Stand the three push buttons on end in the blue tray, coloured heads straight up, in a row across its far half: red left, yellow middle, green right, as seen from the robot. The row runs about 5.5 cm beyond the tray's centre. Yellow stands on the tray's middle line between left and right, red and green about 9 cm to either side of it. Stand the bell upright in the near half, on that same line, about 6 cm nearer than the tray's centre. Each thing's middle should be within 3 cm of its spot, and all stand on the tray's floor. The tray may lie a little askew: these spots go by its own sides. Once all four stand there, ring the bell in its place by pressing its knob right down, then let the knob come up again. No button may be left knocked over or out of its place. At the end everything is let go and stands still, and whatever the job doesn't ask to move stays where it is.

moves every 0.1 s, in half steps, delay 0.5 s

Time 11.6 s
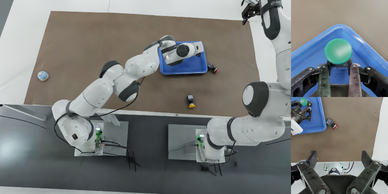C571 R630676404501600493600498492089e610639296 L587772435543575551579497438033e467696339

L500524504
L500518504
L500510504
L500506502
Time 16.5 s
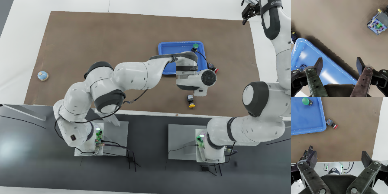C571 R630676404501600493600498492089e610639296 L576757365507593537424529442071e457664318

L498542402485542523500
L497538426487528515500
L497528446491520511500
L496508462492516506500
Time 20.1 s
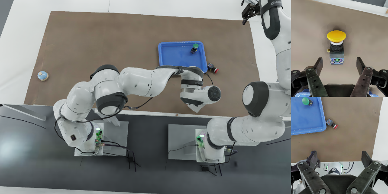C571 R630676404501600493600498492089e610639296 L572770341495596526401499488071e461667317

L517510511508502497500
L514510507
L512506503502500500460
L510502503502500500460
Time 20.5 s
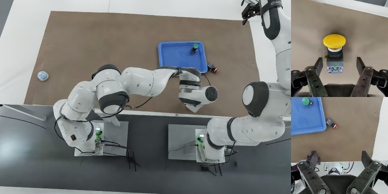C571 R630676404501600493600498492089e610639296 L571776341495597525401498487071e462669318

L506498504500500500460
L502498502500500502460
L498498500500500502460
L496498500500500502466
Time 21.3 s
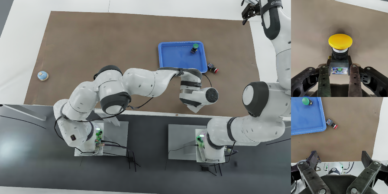C571 R630676404501600493600498492089e610639296 L574778343497596528401500488033e463671318

hold
hold
hold
hold
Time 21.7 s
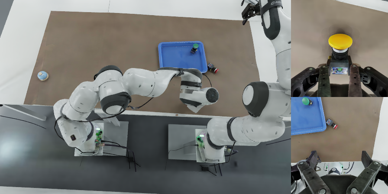C571 R630676404501600493600498492089e610639296 L574777343496596528401500487033e463671318

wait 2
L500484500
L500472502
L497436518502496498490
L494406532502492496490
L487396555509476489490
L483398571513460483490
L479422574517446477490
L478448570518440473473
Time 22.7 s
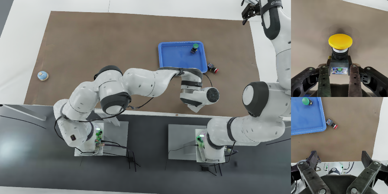C571 R630676404501600493600498492089e610639296 L574776344496596528401500487033e463670318

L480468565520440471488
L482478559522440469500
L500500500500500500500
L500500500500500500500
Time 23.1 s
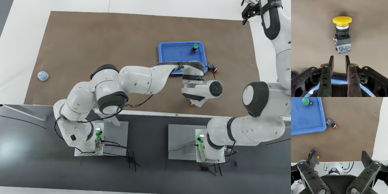C571 R630676404501600493600498492089e610639296 L575762352498594533403506475019e461667317

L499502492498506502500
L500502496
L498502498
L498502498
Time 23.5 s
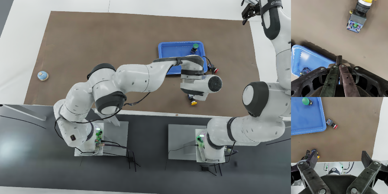C571 R630676404501600493600498492089e610639296 L574756362499591541416521450000e459665317

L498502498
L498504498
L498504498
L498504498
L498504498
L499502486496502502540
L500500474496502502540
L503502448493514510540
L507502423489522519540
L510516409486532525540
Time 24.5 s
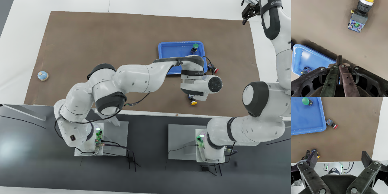C571 R630676404501600493600498492089e610639296 L574756362499591542415521452000e459665316

L514528407484536527535
L516548431483532523524
L513562455483528521512
L511558479485518513500
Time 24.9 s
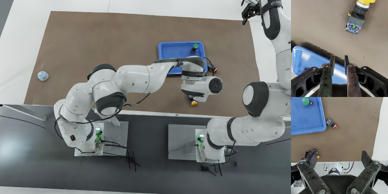C571 R630676404501600493600498492089e610639296 L574756359498591541413519454029e459665316

L509548491489512509500
L510528495490506503500
L510510495492502501500
L510500495494502498500
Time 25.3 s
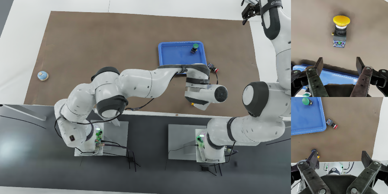C571 R630676404501600493600498492089e610639296 L574759347492592537405505469070e462667314

L508498495494502498500
L508500494494502498500
L506502494494502500500
L506502494
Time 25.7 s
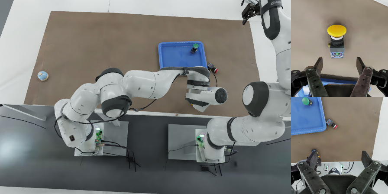C571 R630676404501600493600498492089e610639296 L574766346490593535403499474071e465671315

L506502496
L504504498
hold
hold
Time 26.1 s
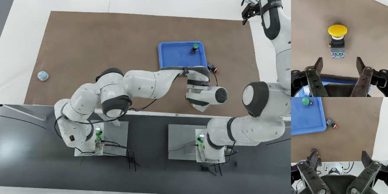C571 R630676404501600493600498492089e610639296 L575766346490593534403499475071e465671315

hold
hold
L498496500
L498496500
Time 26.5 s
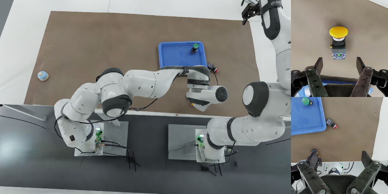C571 R630676404501600493600498492089e610639297 L576766345490594533403499475071e465672315

hold
hold
hold
L498510502
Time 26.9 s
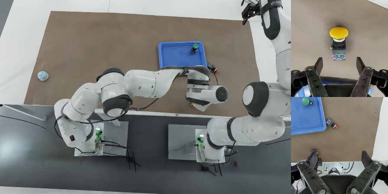C571 R630676404501600493600498492089e610639297 L576767345490594532403498475071e466672316

L496522504
L497546508
L495566512
L497566514
L497558516
L499536516506498496500
L499516514506498496500
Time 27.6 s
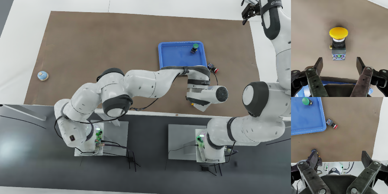C571 R630676404501600493600498492089e610639297 L576767345490594532403498475071e466673316

L501504512508500495500
L501500512508500495500
L501500512508500495500
L499500512508500495500
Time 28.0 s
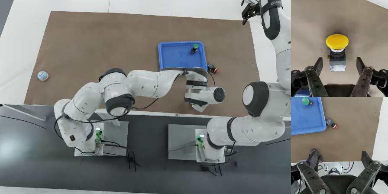C571 R630676404501600493600498492089e610639297 L575776345488595530403496475071e467676317

L497500512508498495460
L495498510508498497460
L494496506506500500460
L494492502504500500460
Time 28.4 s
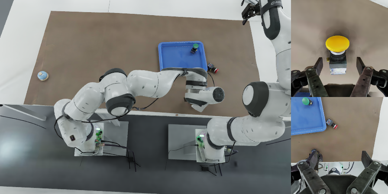C571 R630676404501600493600498492089e610639297 L575777346488595529403496475071e468676318

L496492500502500500460
L496494498502500500466
L498496498500500500466
L500498498500500500466
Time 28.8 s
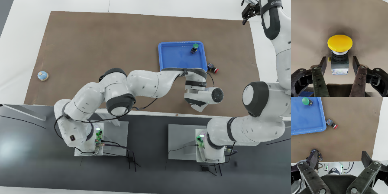C571 R630676404501600493600498492089e610639297 L575778347490594531403498475049e468676318

hold
hold
hold
hold
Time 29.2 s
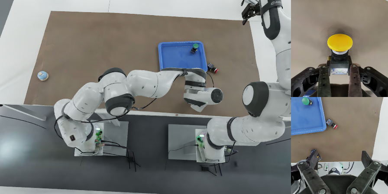C571 R630676404501600493600498492089e610639297 L575778347490594533403499475033e467675318

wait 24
L502488500
L502474502
L497436518502496498490
L492404535504490496490
L484394557509474487490
L475394576515458479490
L467418580520448473490
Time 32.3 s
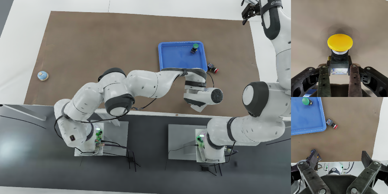C571 R630676404501600493600498492089e610639297 L575777347491594533403499475033e467675317

L465440576522444469490
L466460570522444465490
L466468570524444464490
L464472570526446462490
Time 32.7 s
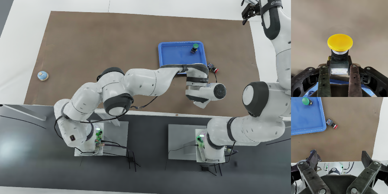C571 R630676404501600493600498492089e610639297 L577767353493593535406505468033e465673317

L465470572528446462490
L464472570528448460490
L464472568525448458490
L464474568523450456490
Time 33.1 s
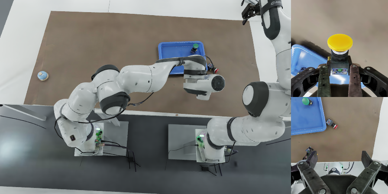C571 R630676404501600493600498492089e610639297 L577758364498591541422524442033e462669317

L462476569523450454490
L462478569521450453490
L462480567521452453490
L464482566519454451490
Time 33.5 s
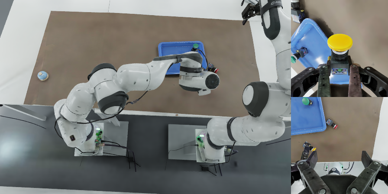C571 R630676404501600493600498492089e610639297 L575756375503587550449544426033e460666317

L464482566519456451490
L466484564517456449490
L466486564515458449490
L466488562515458447490
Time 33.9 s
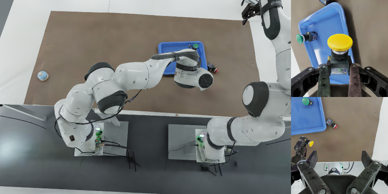C571 R630676404501600493600498492089e610639297 L574754386508580559484560421033e458665317

L468492564515460445490
L470496564512462443490
L472502564512464443490
L476508566510466443490
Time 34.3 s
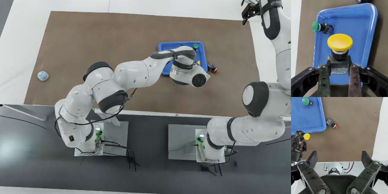C571 R630676404501600493600498492089e610639297 L573752397513572568521565427033e458665318

L478514568510466441490
L480520567508468441490
L484520567508468439490
L487526573508472439490
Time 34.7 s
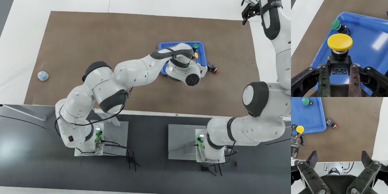C571 R630676404501600493600498492089e610639297 L570750407517563575555557439033e458665318

L491530579510474439490
L491552581509478445490
L493570581507482453490
L496580564506490470490
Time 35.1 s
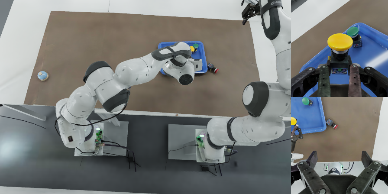C571 R630676404501600493600498492089e610639297 L567752417521554581581537455033e459667319

L499584550505496484490
L502568534504502494490
L502550524
L499526518
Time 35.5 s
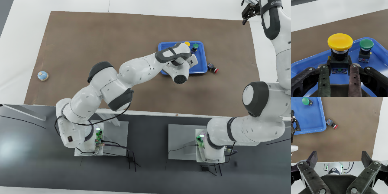C571 R630676404501600493600498492089e610639297 L565756428523545586595510469033e463672322

L495510516
L493502514
L491502513
L491504511
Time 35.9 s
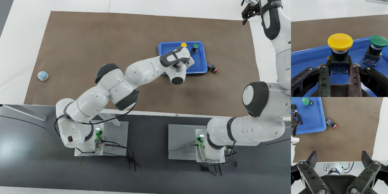C571 R630676404501600493600498492089e610639297 L565768433524541588597500474033e467680324

L492504506
L496514500
L498522496
L500528496
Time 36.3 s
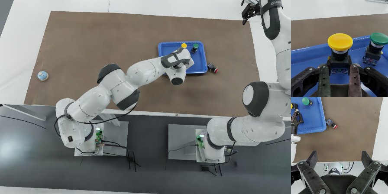C571 R630676404501600493600498492089e610639297 L566770434525540588596500473033e468682325

L502530496
L502526496
L504520498
L506510498
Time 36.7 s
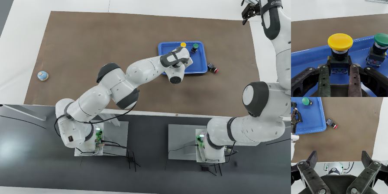C571 R630676404501600493600498492089e610639297 L565770436526540588596500472033e468683326

L506506498
L506506498
L506506498
L506506498
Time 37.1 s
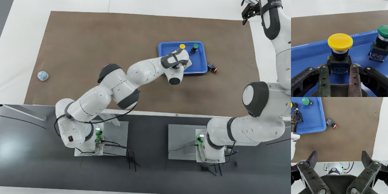C571 R630676404501600493600498492089e610639297 L564774436525541588596501472033e469684327

L504506498
L504506498
L502506498
L502506498
L502506498
L502506496
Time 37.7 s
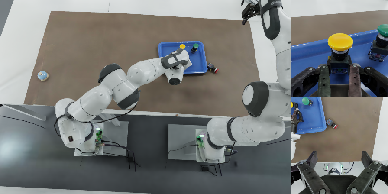C571 R630676404501600493600498492089e610639297 L564775436526540588596500472033e469685327

R500514498 L500504496500498500538
R498526496500502500500 L500504496500498500538
R495560492504514504500 L500502496498500500538
R493590488508528505500 L500498498498500500531
R489604481511546509500 L496482494500498500519
R486606471513558515500 L491468489500498498507
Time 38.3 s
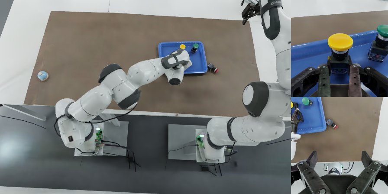C571 R630676404501600493600498492089e610639296 L565775436526540588596500472033e469685327

R486594465515564517500 L472438466
R488584463515568519500 L450412445
R488580465515568521500 L407386428496498500500
R486578467513570521500 L368370414492498503500
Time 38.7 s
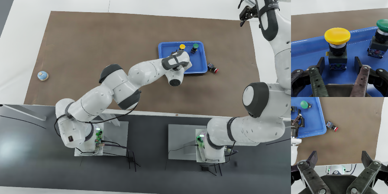C571 R630683406500600494599499485089e610639295 L565777435526540588596501472067e469686327

R486578469512570523500 L328374417482498507500
R486578471510570523500 L301384421473496510500
R486576473508568526488 L287402425461498513500
R488576473508568528488 L281418430453500515500
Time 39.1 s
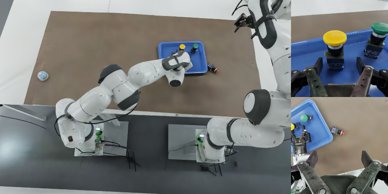C571 R629697405492600501590508456089e609638287 L565773432526540588596500471071e468682325

R488574473506568528481 L281432436447500515500
R490574475504568530492 L284438440447500515500
R488572475502568530485 L290446441447502513500
R488572475502566532492 L300452441451504511500
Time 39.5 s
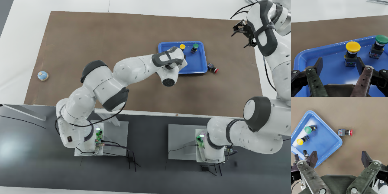C571 R627709403482598510568519429089e607638281 L549757424525545586596499472071e454663319

R492550476501548522492 L352464443462506506500
R492548476500548524492 L354468443462506504500
R491548481498552526492 L350470445460506505500
R489558483496558532488 L330470449454504509500
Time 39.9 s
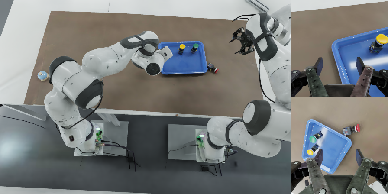C571 R626720402473595518538528412069e606638277 L521748420519566573597501474071e432648315

R491566481494560534495 L315466452452504507500
R493572480492562539500 L312464450450506505500
R493574482490562539500 L318466445448508503500
R495578486489560541500 L326470447448508501500
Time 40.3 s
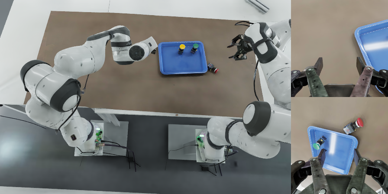C571 R625730401466591525510530405057e606638276 L498743418514580558597501475071e414641309

R495580490487558541500 L335472450448508501500
R494586494487554541500 L343472462452508499500
R492592497484550539500 L348474470456508499500
R488594499486538531500 L364478475466508496500
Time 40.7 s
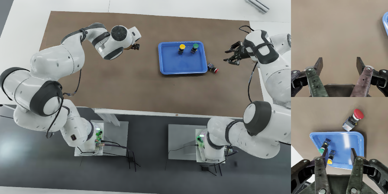C571 R623739399459585534477526406049e607638276 L470739418505592539597504477071e400640304

R486594503490528525500 L378480478474508494500
R486576507493518514500 L406484478481508491500
R488560507496510506500 L426488477487508489500
R492534506 L456492477491508487500
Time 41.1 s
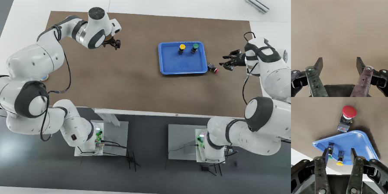C571 R622750398452577542447513416049e609638280 L442736414499599516597505476071e389641300

R494514506 L476494475493508486500
R499500508 L496494474495508486500
R499496508 L508494473495508486500
R499498508 L514494475497508484500
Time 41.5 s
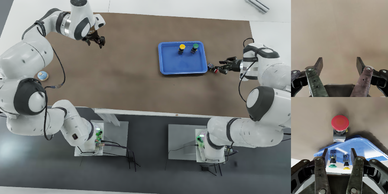C571 R620763398448573545434500424049e612638289 L420733415495600504597506476071e387641300

R498498506 L516494475497508484500
R498500504 L516494475497508484500
L516494475497508484500
L515494477497508486500
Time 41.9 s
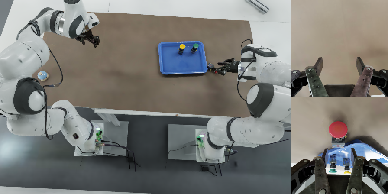C571 R620766398449573544434498425049e613639292 L413733415495600502597506477071e387641299

L511498479497506490500
L507502486499504492500
L507504490
L506504498
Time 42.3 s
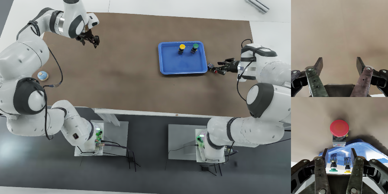C571 R619766399449573545433500426049e612639292 L414733415496600501597504476071e386641299

L504504504
L505502508
L503502508
L501502508
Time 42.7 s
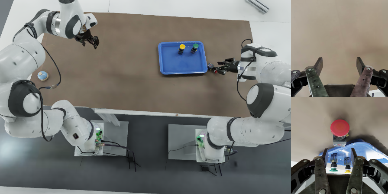C571 R620765399449573546433500426049e613639292 L415732412501600500596499473071e383642297

L498502506
L496502506
L496502504
L498502504
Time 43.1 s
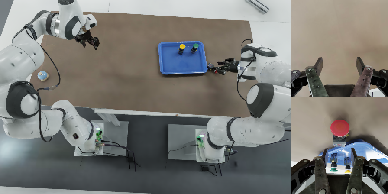C571 R620765399449573546433500426049e613639292 L415732411502600500596498472071e382642296

L498502504
L498502504
L498502504
L498502504
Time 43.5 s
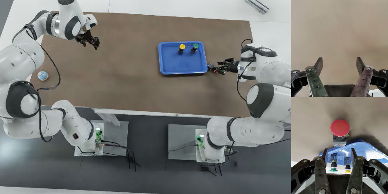C571 R619766399449573546433500426049e613639292 L415732411503600501596498472071e382642296

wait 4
L498496502
L498496502
hold
hold
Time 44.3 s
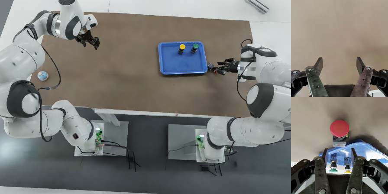C571 R619766399449573546433500426049e613639292 L415733412502600501596498472071e383642297

hold
hold
hold
R500506500
R498512502
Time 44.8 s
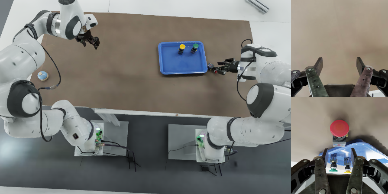C571 R619766399449573546433500426049e613639292 L415732412502600501596499473071e383642297

R496528504
R492544506
R489552509
R487556513
R485546519
R486534525
R488520527
R492510525
